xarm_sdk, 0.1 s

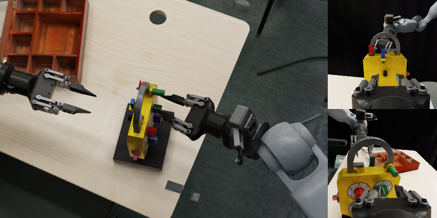R 448 187 154, 14 91 -39, 99 -9 13, 33. L 383 330 166, 17 -97 -20, -98 -18 2, 39. Camera 108 33 1015, 35 15 -92, 40 -92 0
right.set_servo_cartesian([447.7, 187.3, 153.6, 161.8, -66.0, 101.2])
right.set_gripper_position(311)
left.set_servo_cartesian([383.1, 330.2, 166.2, 173.2, -78.5, -73.0])
left.set_gripper_position(374)

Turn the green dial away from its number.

right.set_servo_cartesian([452.4, 188.1, 154.7, 161.4, -66.0, 101.5])
right.set_gripper_position(312)
left.set_servo_cartesian([383.1, 330.2, 166.2, 173.2, -78.6, -72.9])
left.set_gripper_position(389)
